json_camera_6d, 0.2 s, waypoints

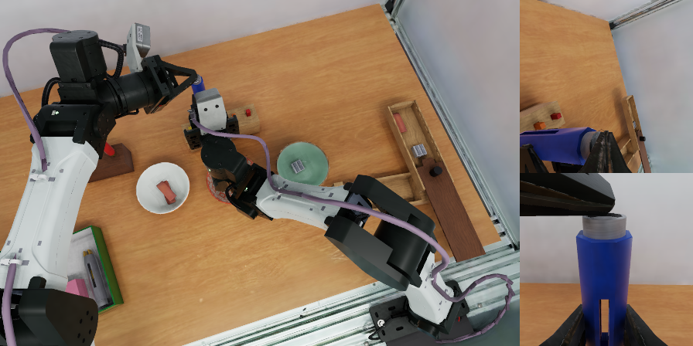R -117 -150 670, -33 -89 33, 95 -30 12, 24. L -126 -176 601, 73 -41 54, 54 -15 -83, 0. Camera 759, 0 -31 -95
{"right": {"position": [-0.117, -0.150, 0.670], "rotation": [0.006, -0.346, -0.938, 0.945, -0.304, 0.118], "gripper": 0.024}, "left": {"position": [-0.126, -0.176, 0.601], "rotation": [-0.418, -0.902, -0.108, 0.535, -0.148, -0.832], "gripper": 0.000}}

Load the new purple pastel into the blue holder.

{"right": {"position": [-0.115, -0.148, 0.673], "rotation": [0.019, -0.334, -0.942, 0.946, -0.300, 0.126], "gripper": 0.013}, "left": {"position": [-0.124, -0.168, 0.619], "rotation": [-0.431, -0.898, -0.088, 0.538, -0.177, -0.824], "gripper": 0.000}}
